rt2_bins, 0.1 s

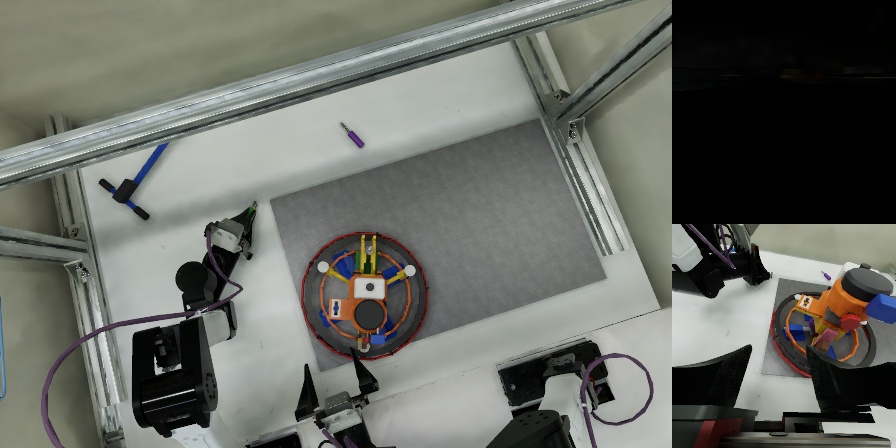R 148 106 83, 99 7 -14, 8 -99 11, 85. L 476 186 25, 77 -63 -10, 63 78 2, 8. Camera 233 70 956, 18 -5 -98, -28 -96 0

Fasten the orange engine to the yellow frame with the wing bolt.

0 128 128 128 128 128 128 1 128 130 128 128 128 128 255
